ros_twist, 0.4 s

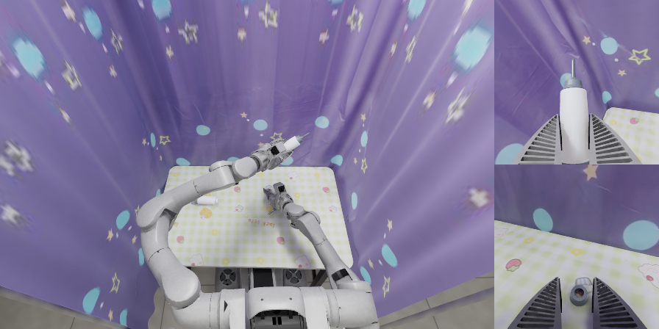R 655 -60 58, 79 27 -56, 32 -95 0, 50. L 633 -119 421, 68 -62 -40, -73 -49 -48, 44. Camera -117 48 1255, 62 1 -78, -2 -100 -3

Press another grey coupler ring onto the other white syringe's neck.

right_twist: {linear: {x: 0.000, y: 0.000, z: -0.001}, angular: {x: 0.00, y: 0.00, z: 0.00}}
right_gripper: {position: 0.052}
left_twist: {linear: {x: -0.002, y: 0.030, z: -0.051}, angular: {x: 0.05, y: 0.09, z: 0.00}}
left_gripper: {position: 0.000}
